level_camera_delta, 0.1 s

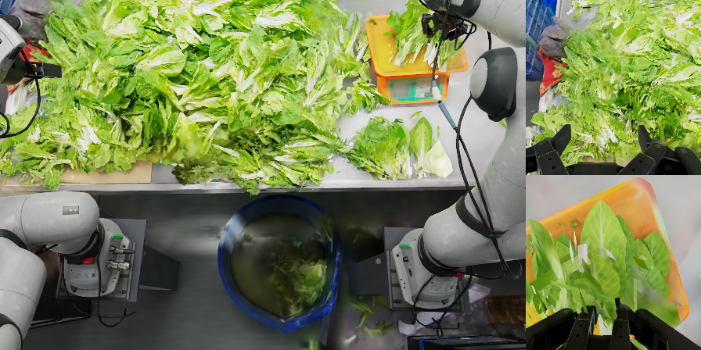R 528 1048 774, -2 100 -5, 95 0 -32, 22. L -523 814 515, 3 89 45, 100 -1 -5, 89. Camera 1193, 0 95 31, 100 0 0

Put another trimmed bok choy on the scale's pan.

R494499508498503501499
